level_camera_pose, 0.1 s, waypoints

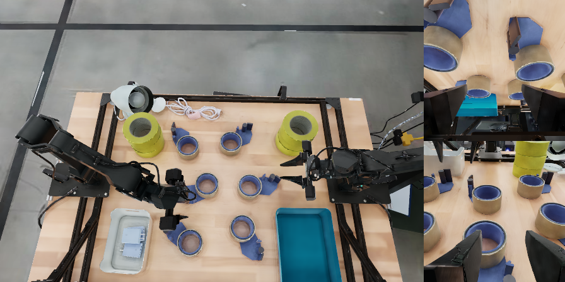R 232 879 297, -93 36 7, 6 -4 100, 37. L -85 922 202, 58 81 -3, 5 0 100, 79. Camera 1040, 0 91 42, 100 0 0
R558720324407536507506496600037 L479730301558581497505500600079

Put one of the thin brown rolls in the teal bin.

R557724326413548510509497600036 L491732306562578497506500600079
